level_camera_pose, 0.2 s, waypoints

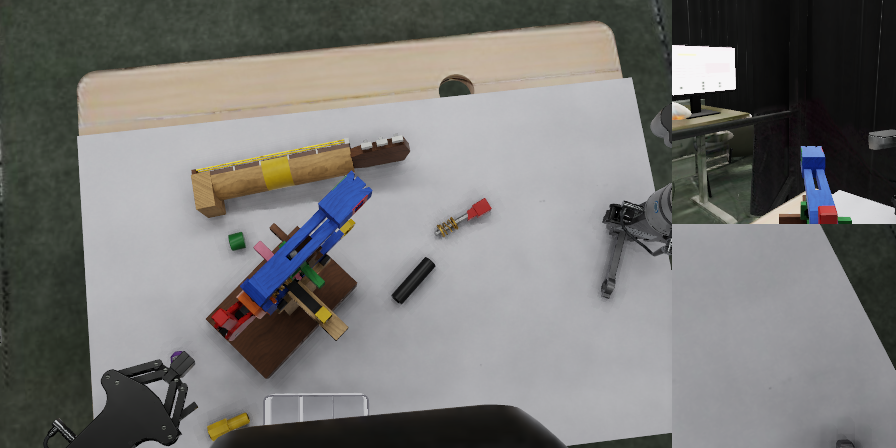R 394 1005 186, 1 100 3, 95 0 -32, 19. L -145 729 7, 65 21 73, 74 0 -67, 0. Camera 1018, 0 98 19, 100 0 0
R599751297501600503595500468019 L464682252565521573574500433000

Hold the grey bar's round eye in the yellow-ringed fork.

R598751297500600502595501468015
